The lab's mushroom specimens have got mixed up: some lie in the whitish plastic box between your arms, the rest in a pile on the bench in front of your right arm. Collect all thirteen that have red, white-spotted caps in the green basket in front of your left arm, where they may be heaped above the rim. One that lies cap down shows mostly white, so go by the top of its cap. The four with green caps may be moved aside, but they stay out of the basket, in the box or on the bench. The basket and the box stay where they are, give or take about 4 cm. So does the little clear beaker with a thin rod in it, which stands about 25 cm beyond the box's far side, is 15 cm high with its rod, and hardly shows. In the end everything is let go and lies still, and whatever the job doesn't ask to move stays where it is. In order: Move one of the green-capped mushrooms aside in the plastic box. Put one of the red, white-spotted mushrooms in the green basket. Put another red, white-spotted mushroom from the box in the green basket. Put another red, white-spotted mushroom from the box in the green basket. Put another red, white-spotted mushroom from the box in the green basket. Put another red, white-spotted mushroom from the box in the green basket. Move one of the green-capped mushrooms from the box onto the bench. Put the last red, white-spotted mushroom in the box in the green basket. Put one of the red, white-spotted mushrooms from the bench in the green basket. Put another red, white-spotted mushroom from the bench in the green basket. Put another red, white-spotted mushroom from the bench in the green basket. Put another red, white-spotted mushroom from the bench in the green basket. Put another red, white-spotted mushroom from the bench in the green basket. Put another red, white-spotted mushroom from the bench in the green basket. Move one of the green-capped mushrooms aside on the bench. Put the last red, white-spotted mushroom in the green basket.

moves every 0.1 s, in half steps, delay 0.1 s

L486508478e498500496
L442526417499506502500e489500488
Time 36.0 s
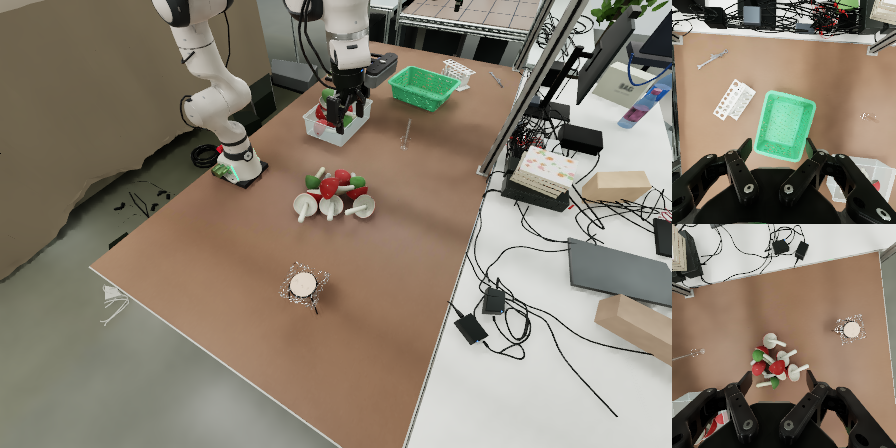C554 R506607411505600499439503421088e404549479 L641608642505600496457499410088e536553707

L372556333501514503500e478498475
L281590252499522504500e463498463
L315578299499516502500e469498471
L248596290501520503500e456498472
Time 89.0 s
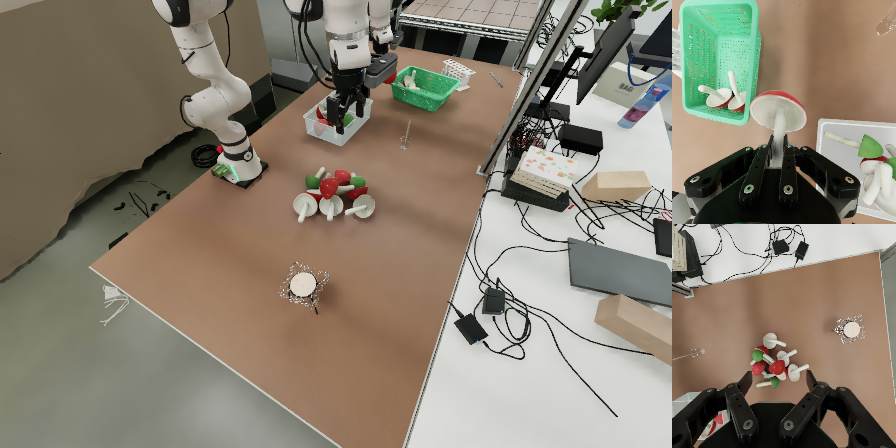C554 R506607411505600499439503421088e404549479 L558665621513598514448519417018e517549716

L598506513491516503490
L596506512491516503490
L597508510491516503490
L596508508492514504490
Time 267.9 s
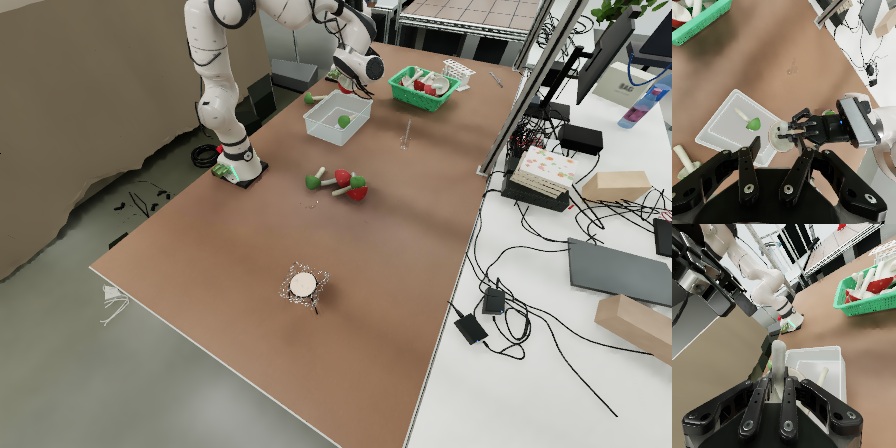C554 R512645570481545587580559487018e422555494 L519621578508591460507459409065e507550724

R513496509508500496490 L501502503
R512498508505500496490 L501502503
R508500506 L501502503
R503500502 L501502503
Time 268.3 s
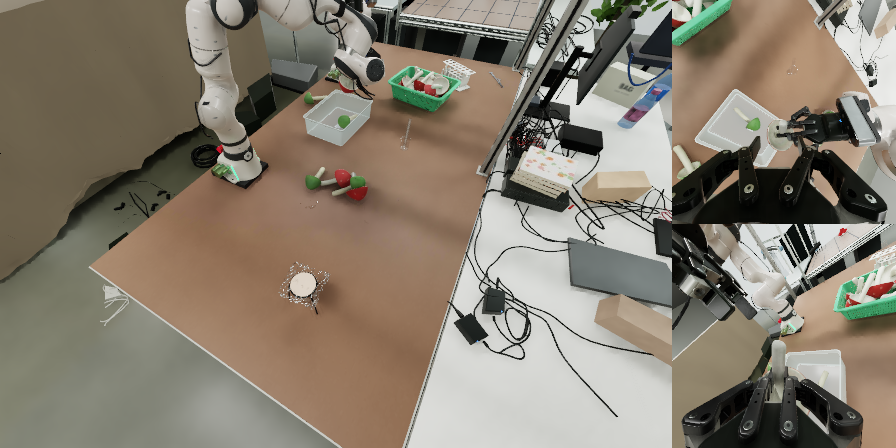C554 R514644571482543588581558488018e423555494 L519621578508591460507459409065e507550724

hold
hold
hold
hold
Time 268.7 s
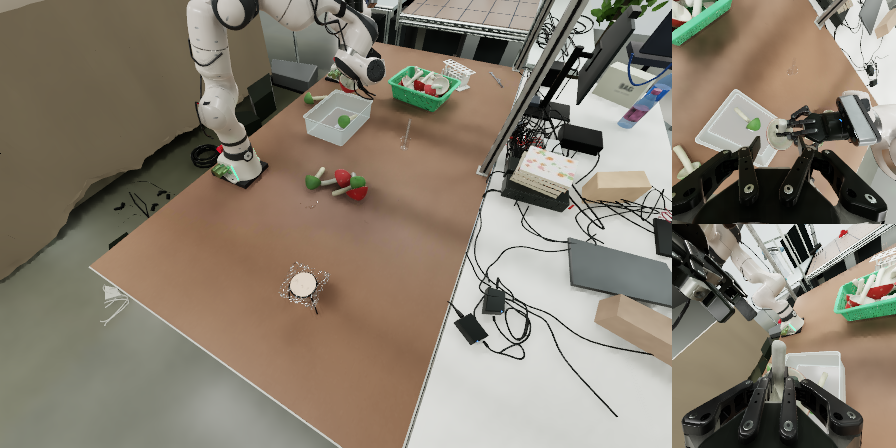C554 R514645571482543588581557489018e423555494 L519621578508591460507459409065e507550724

hold
hold
R500498500 L502512497499504497487
R502500501 L504524491497506493487
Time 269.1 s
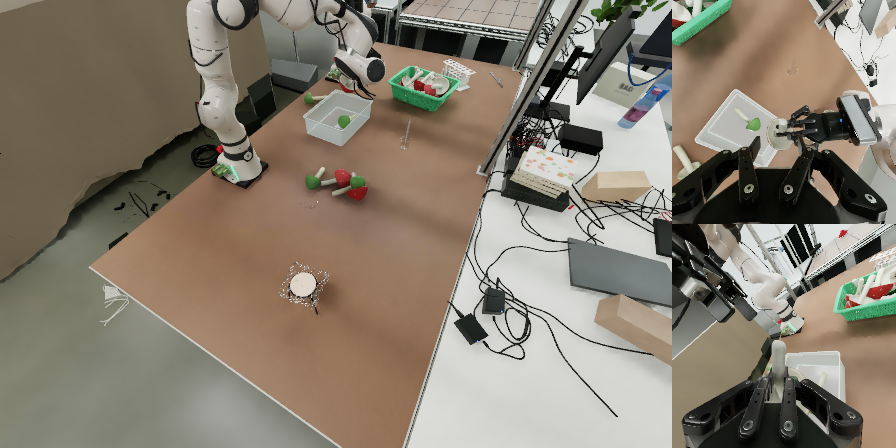C554 R514645571482543588581557489018e423555494 L519621578508591459507459409062e507550724

L508544481496512488490
L510560471497518483500
L512564467497518483500
L512562467499516487500
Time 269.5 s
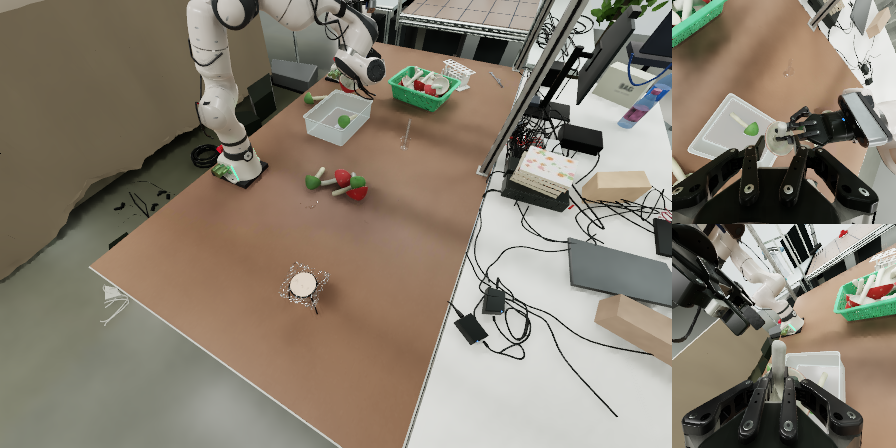C554 R514645571482543588581557489018e423555495 L520628575512589456500456410052e507550722

L514556469501512491500
L513550470502508494500
L512544472501506496500
L511542473
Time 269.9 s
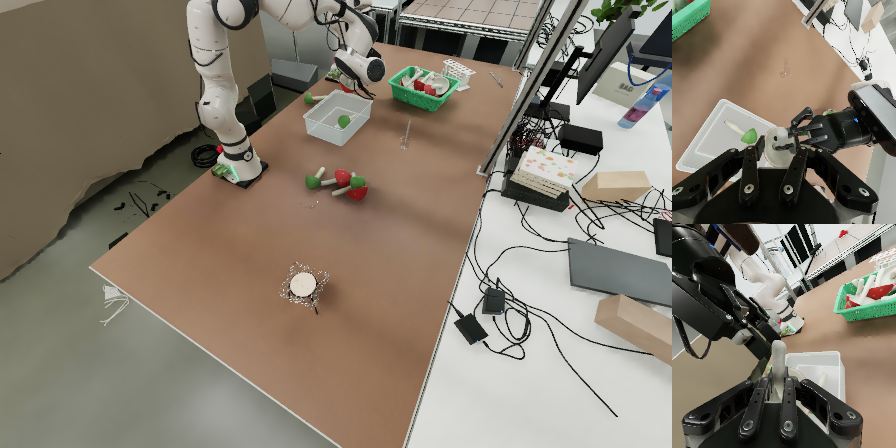C554 R514644571482543588581557489018e423555495 L521636572514589456494456410052e509550717

L509530480500502500460
L506518485502500501460
L505508489502500501460
L503502492500500500462
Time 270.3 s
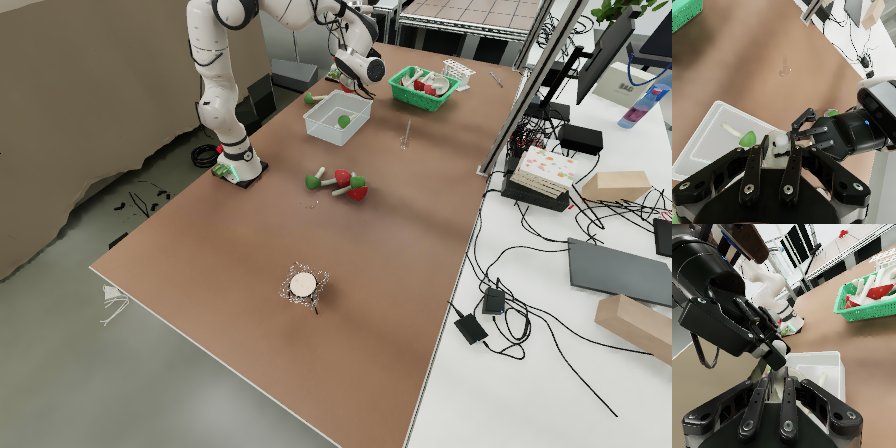C554 R514644572482543588581557489018e423555495 L522639570513589456493456410029e510550714

L504500493500500500471
R502500497 L507504497503500499480
R502500497500502500531 L507504497503500499480
R502500497500502500531 L507504497503500499480
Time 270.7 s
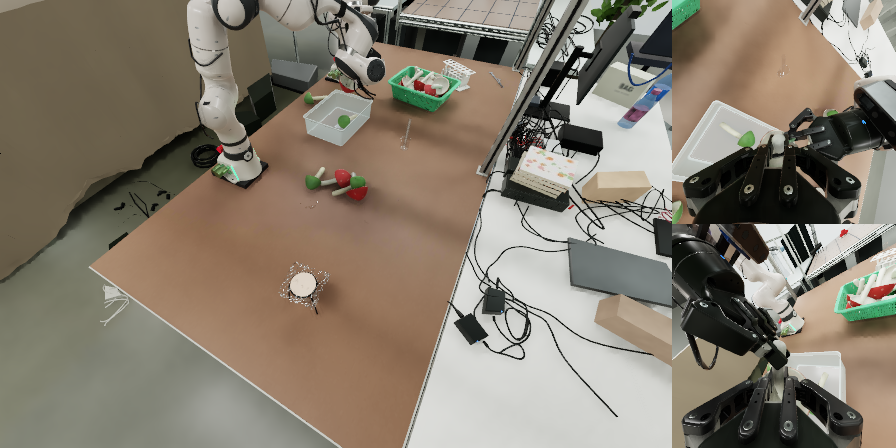C554 R514645572482543588581557489019e423555495 L522639570513588455493455411020e510550713

R501500498500500500531 L504502498
R500500500500500500521 L501500498
R503492485500500500512 L497494498
R506486470 L495492497
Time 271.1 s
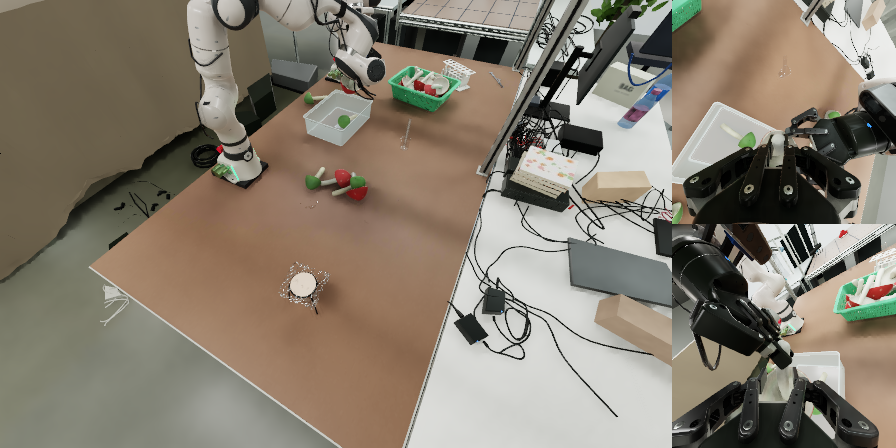C554 R514645571482543588581557488049e423555494 L523640569513589455493456410020e510550713

R507476444 L510494507
R504468423 L525496517502502501490
R492478408492504504531 L549498531503504502490
R481488403486508507531 L566498545502506504490
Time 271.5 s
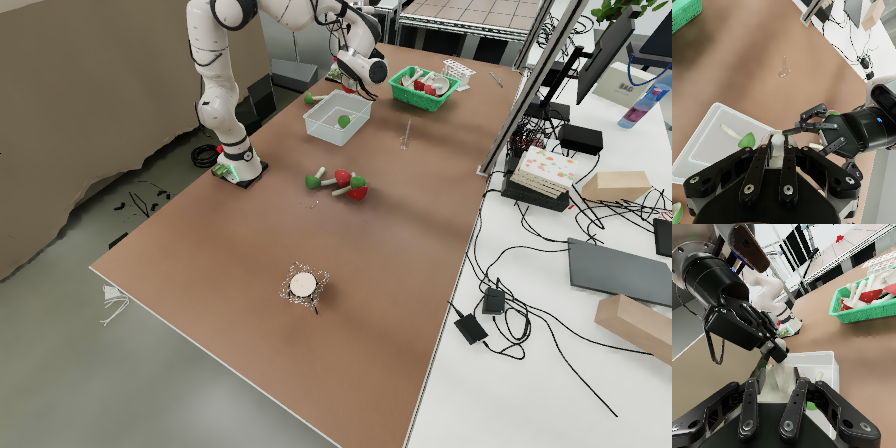C554 R518642563485543589581557487052e422555493 L525640569514589456493457410020e511550713

R466506407479514510528 L578496556502508504490
R450520413474516514519 L583496566502508504490
R441530416473520515510 L579496573502508504490
R441538416471522514500 L576496573502510504490
